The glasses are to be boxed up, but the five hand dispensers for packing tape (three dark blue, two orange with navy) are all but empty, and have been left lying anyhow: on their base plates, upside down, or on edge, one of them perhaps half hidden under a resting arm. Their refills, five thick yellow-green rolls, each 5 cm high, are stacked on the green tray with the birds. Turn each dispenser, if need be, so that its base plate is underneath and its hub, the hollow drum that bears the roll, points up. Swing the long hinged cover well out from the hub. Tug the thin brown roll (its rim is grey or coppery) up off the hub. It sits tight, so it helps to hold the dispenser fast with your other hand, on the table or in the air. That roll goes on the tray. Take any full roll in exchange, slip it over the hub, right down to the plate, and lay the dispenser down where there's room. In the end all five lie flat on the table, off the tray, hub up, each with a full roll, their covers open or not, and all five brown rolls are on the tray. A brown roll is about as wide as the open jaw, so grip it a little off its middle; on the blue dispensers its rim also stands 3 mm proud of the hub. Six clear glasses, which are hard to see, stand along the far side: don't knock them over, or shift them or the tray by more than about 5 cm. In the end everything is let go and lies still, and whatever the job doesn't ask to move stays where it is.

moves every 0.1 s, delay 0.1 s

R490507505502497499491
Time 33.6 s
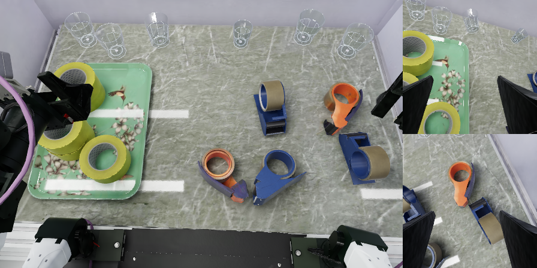C566 R600612318530549582593505462086 L435607324509522597595468499087

R480513510504494499491
R470519515506491498493
R469514519510492498500
R471507523513493497500
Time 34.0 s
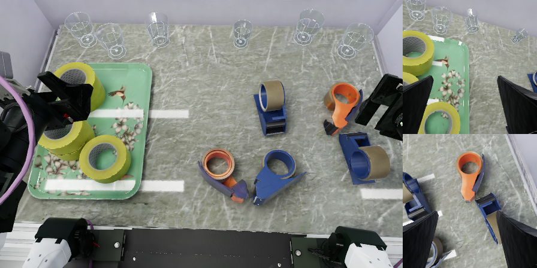C566 R592621319522551583596504472078 L435607324509522597595468499087

R472504525515494498500
R472502526516494498500
R472502526516494498500
R471503527516494499500
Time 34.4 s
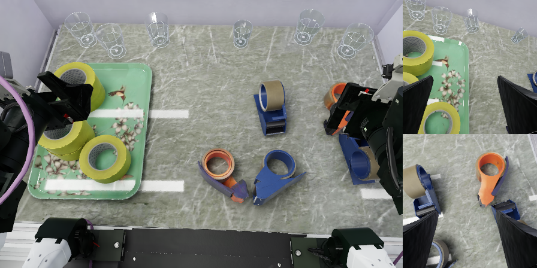C566 R581629324513546588599503484078 L435607324509522597595468499087

R470504528515494499500
R470504528515494499500
R469503527516494499500
R469501527516493499500
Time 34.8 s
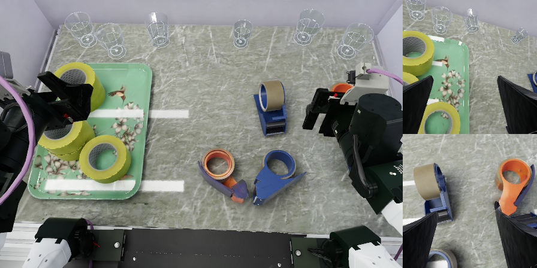C566 R571636330505541591600502494078 L435607324509522597595468499087

R468500527517493499500
R468499527517493499500
R470497526516493500500
R477492522515495501500
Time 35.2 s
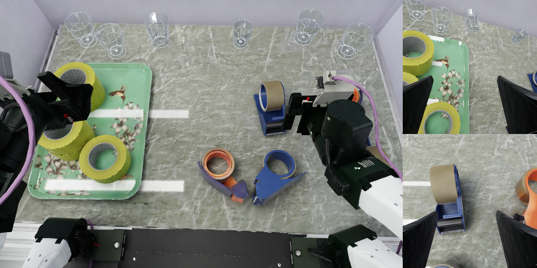C566 R561644335496535593600500504078 L435607324509522597595468499087

R482488520515496501500
R484487517514496501500
R484490515512496501500
R486492513510496501500
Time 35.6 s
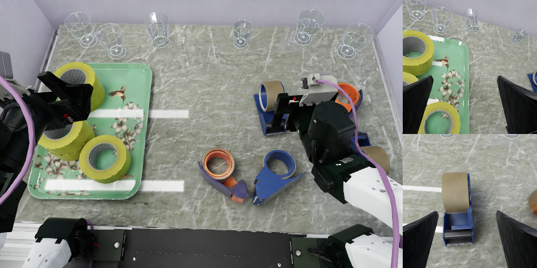C566 R556647340491529595600499509078 L435607324509522597595468499087

R489491510509497501500
R491491509508497501500
R492492509507497501500
R492495509507497501500
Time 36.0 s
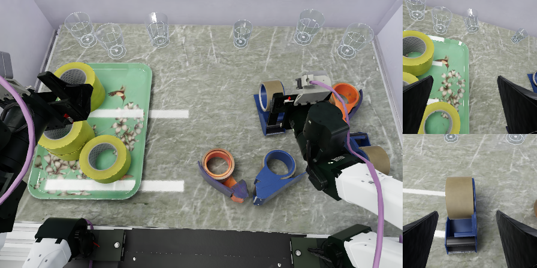C566 R554648342490525596599498511078 L435607324509522597595468499087

R493497509506497500500
R494497508506497500500
R495493507506498500500
R496490505506499501500
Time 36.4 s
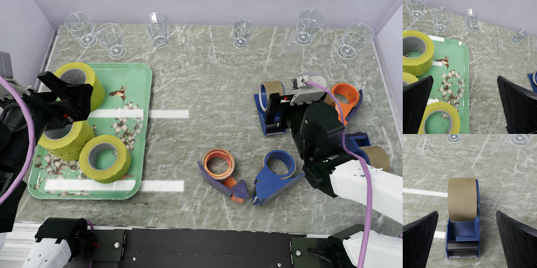C566 R553650344488524596599498513078 L435607324509522597595468499087

R497490504505499501500
R498491504505499501500
R498492503504499501500
R498493503504499501500
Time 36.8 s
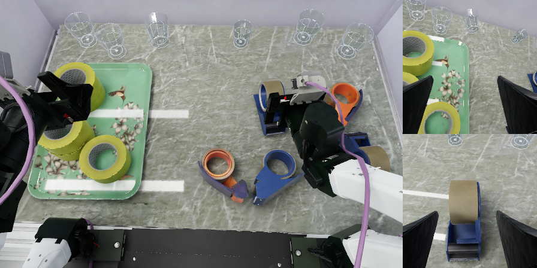C566 R552649344487522597599498514078 L435607324509522597595468499087

R498494502
R499496502
hold
hold
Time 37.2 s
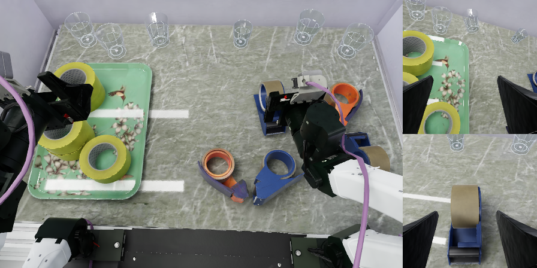C566 R552647345486519597599498514078 L435607324509522597595468499087

hold
hold
R497504504508500501500 L506501498504504505500
R494506508516499502500 L513503496508509511500
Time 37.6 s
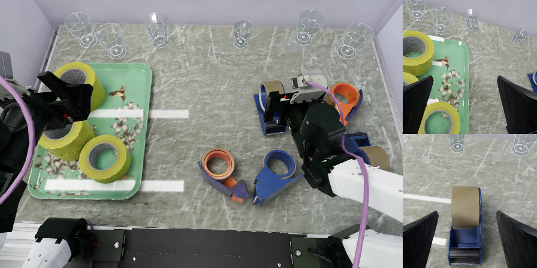C566 R552647345486518597599498515078 L435607324509522597595468499087

R494514515516499503500 L517504495512512516500
R494510521515499503500 L520500495515515520500
R494497524513500504500 L519493497518515521500
R495495524509501504500 L520488497520516521500
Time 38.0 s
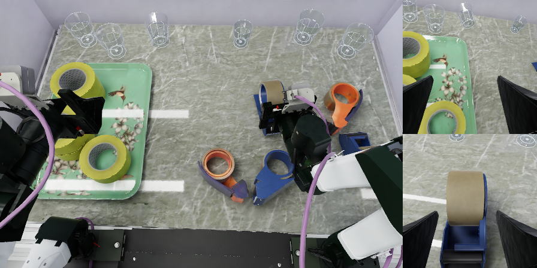C566 R551661347485516598599495516078 L439612322517518597597479487087

R496488521508501503500 L521491497519516521500
R498484517507501503500 L522492496519517522500
R500484512506501503500 L523491495520517522500
R501485510505501502500 L523491495520517522500
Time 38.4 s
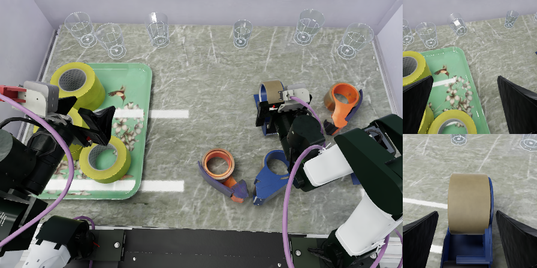C566 R549662350484512598599496516078 L445614320529509595596500471087

R501487510504501502500 L523491494520517521500
R501488510503502502500 L523491494520517521500
R501489509503501502460 L523491493521517521500
R500493505502501501460 L524492493521518521500
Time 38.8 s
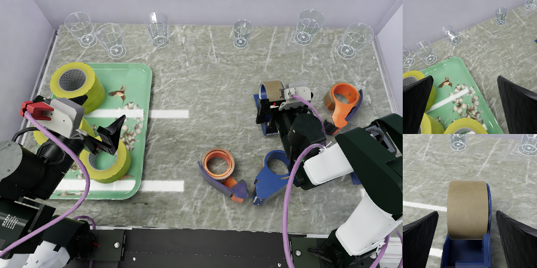C566 R549660352485510598599496516073 L451615318543502590588521458087

R501497502501501501466 L524493492521518521500
R500499500500500500484 L524493492521518521500
R500487500499498500484 L525493491520518521500
R500475500498495499484 L526494490520518521500
